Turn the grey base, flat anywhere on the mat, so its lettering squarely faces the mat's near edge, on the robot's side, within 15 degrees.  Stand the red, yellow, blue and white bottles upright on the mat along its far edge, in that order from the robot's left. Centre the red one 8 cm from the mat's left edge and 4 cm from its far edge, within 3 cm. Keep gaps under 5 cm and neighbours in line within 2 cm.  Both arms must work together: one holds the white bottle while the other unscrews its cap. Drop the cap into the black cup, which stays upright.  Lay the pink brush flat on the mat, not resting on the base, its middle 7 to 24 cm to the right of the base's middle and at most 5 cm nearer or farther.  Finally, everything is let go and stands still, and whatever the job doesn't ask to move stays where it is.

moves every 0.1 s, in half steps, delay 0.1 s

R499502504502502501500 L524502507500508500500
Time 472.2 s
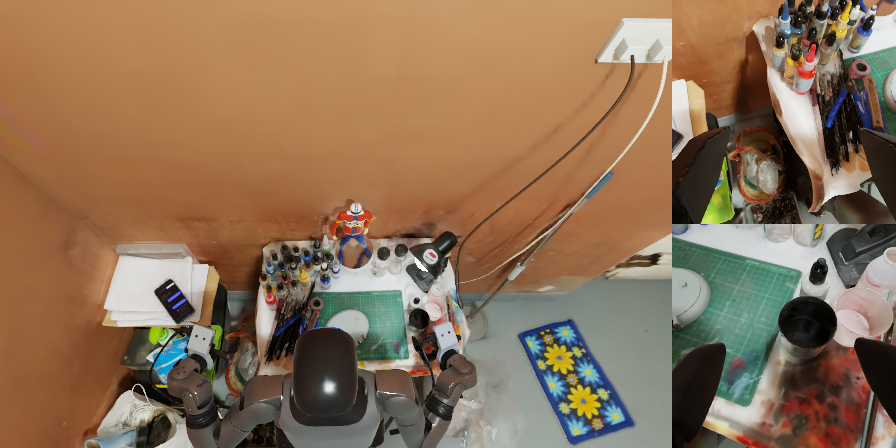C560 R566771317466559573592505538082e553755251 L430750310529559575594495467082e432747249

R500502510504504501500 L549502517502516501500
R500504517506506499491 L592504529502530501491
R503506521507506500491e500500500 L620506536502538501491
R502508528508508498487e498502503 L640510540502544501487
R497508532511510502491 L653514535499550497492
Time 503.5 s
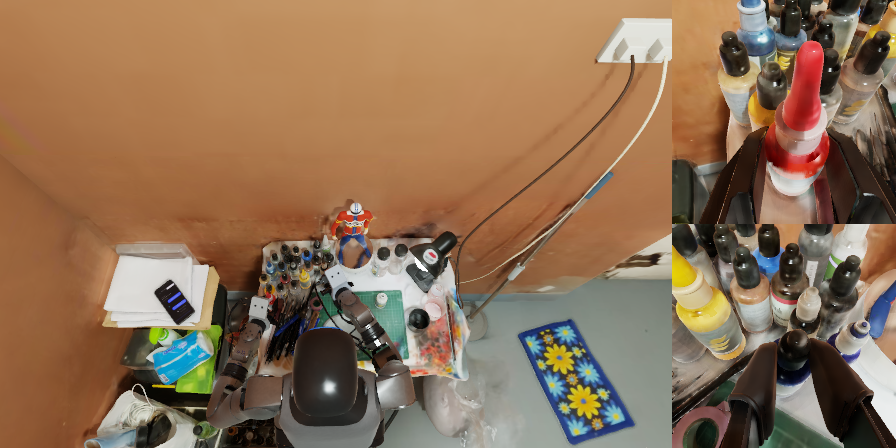C560 R494784364454551573585501552020e537760294 L453786346522542588597500476033e433753265

R486490500 L504502501
R486490500 L504502501
R489476498 L505476496
R495464494 L505450493
R498458492 L506432492
R499458494 L503432495
R498472496 L504458498
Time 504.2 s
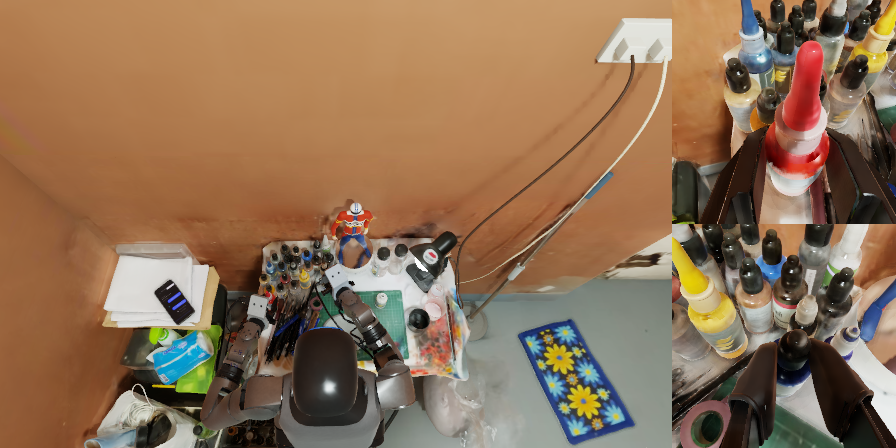C560 R495779362454551573584500554020e538760295 L453778345523543587597501474032e431751264

R496482499 L502478501
R492486502 L499494502
R492488502 L499494502
R492488502 L499494502
R492488502 L501494503
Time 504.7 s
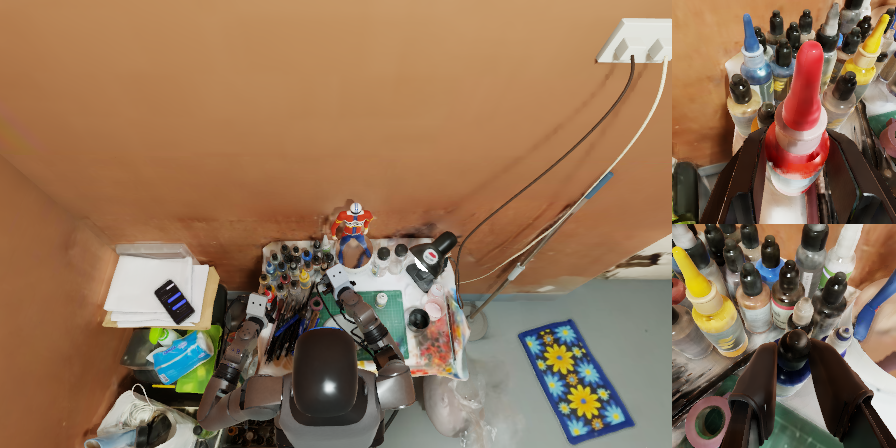C560 R495779362454551572584500554020e538760295 L454776345523543587597500474032e429750264

R492488502 L499496502
R492488502
R492488502 L499496502
R492490502 L499496502
R492490502 L499496502
R492492502 L499496502
R492492502
R492492502
R492492502
R493492503
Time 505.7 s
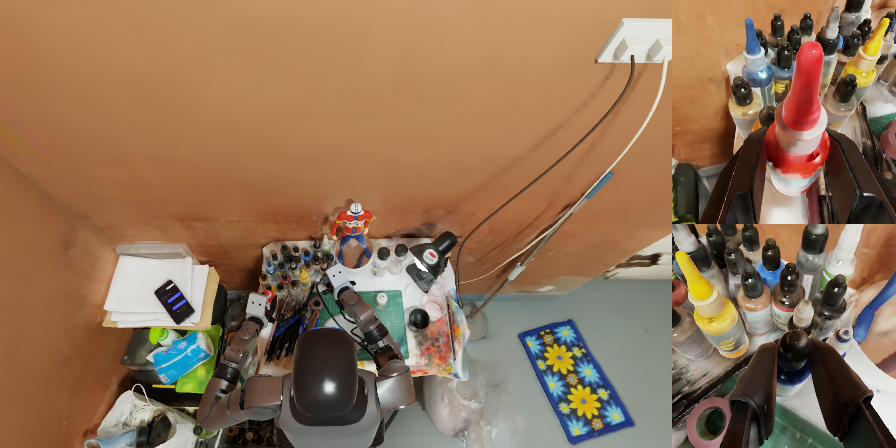C560 R495778362454551573584500554020e538760295 L453776345523542588597501474032e429750264

R494494501
R496496499
R496498499
R496498499
R496498499
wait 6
R515498493500504500490 L528500495500510500490
R530498484500510500490 L554500488500520500490
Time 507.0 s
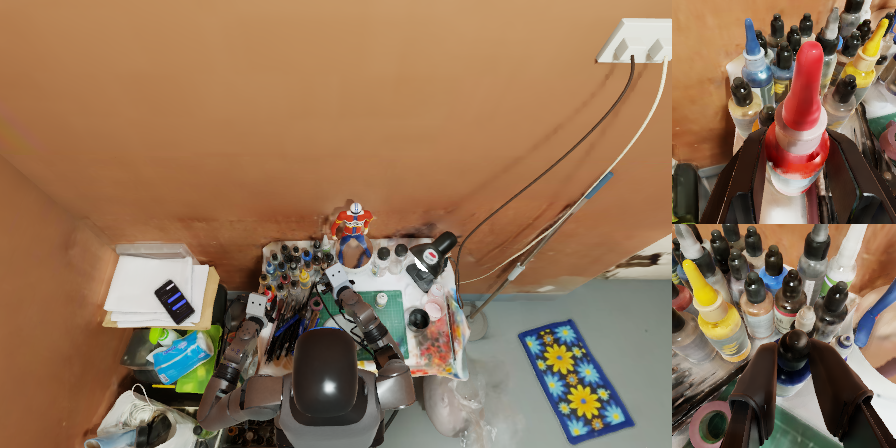C560 R494777362453550573584500554020e539760293 L454775345524542588596500474032e430750265

R558498472499516502490 L601500484499536502490
R581498466500522500490 L632500481499546502490
R596496462500524500490 L653504489499548502490
R599492459502524501490 L656510495497544501490
R594494462503522499490 L649514505496536502490
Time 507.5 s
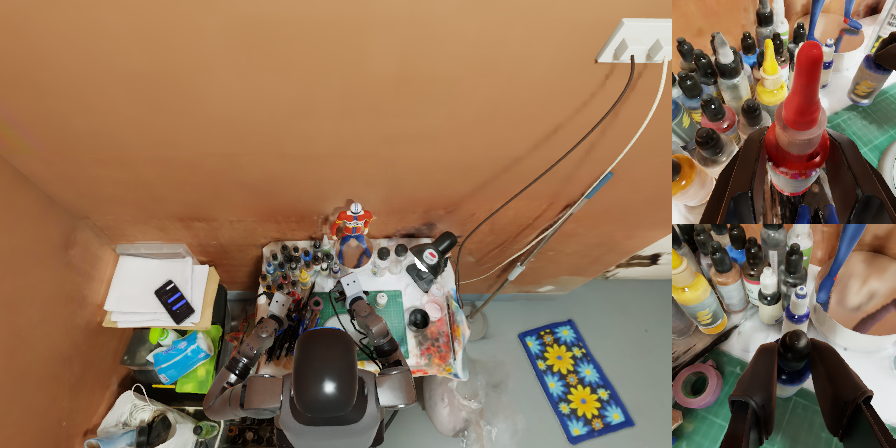C560 R510778354464550578591501542020e544762284 L481773344549539578585499447032e434753272

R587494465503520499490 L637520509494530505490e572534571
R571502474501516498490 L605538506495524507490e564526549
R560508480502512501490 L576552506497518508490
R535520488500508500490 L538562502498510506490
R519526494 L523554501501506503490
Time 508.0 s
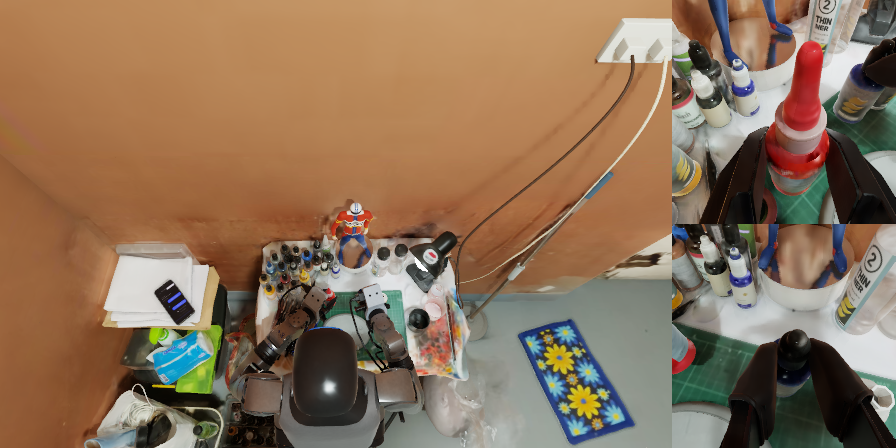C560 R524778349472549583595501531019e550762274 L502780346559542569576499435032e445759282

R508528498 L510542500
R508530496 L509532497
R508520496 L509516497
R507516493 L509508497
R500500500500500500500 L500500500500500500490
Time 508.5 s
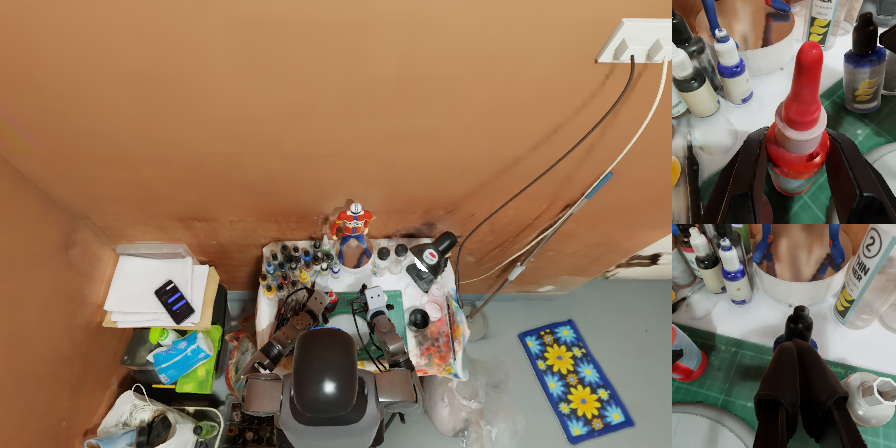C560 R524781349472548583595502531000e550762272 L502786346559542569576500435032e447760282

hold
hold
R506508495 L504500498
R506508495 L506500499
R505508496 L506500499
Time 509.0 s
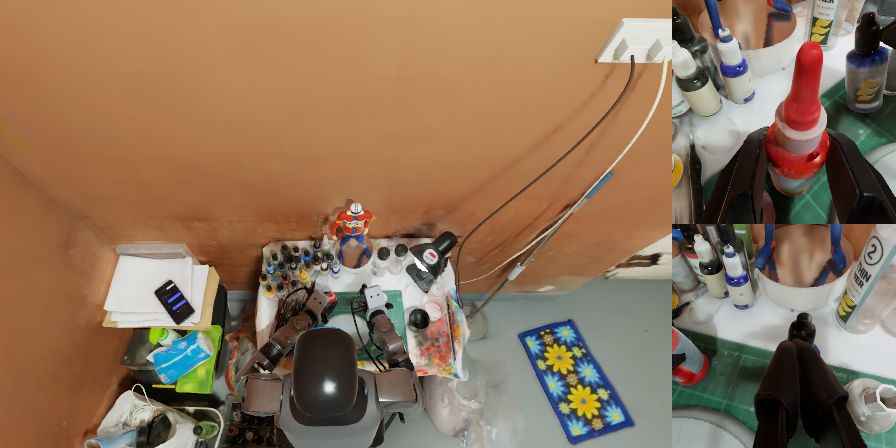C560 R523780350472547583595502531000e550762272 L501786347559542569576500435032e447760282

R505506496 L506500499
R505506496 L506500499
R505508489 L507498497
R505508482 L509498497500504500490
R506508477 L511496495500506500490
R504506476 L512496496500506500490
R504506476 L512496496500506500490
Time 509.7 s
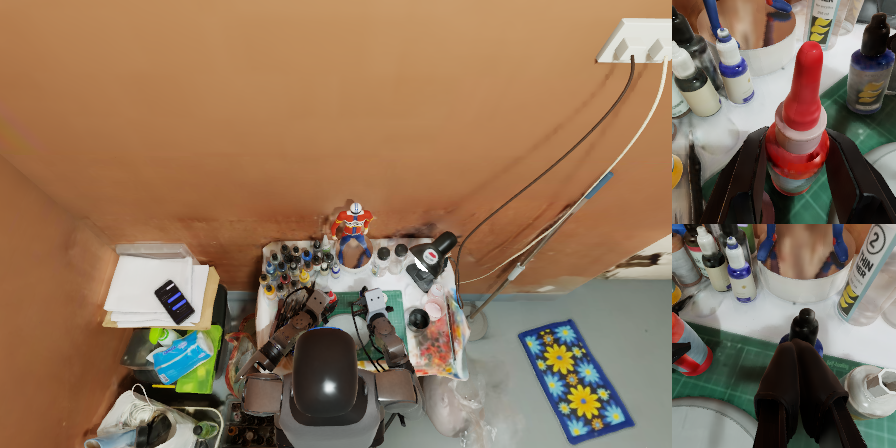C560 R524781347471548583595503531000e550762269 L501786346559543569576500435032e447760282

R506506477 L512496496
R507504476 L512498496
R506502473 L512500496
R505498467 L512500496
R505492467 L511502495
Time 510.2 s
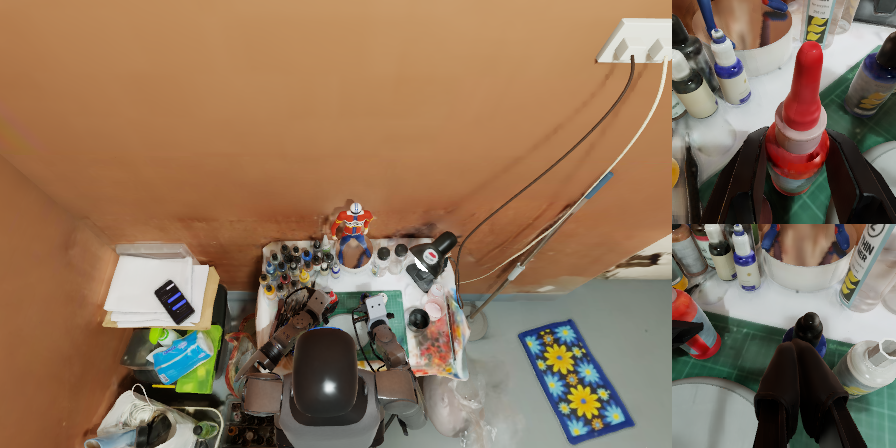C560 R524781342471548583595503531000e551761264 L502786346559543568575501434032e447760283

R504494476 L509502497
R503498488 L509502497
R505506493 L508502496
R506508492 L508502496
R505508493 L508502496
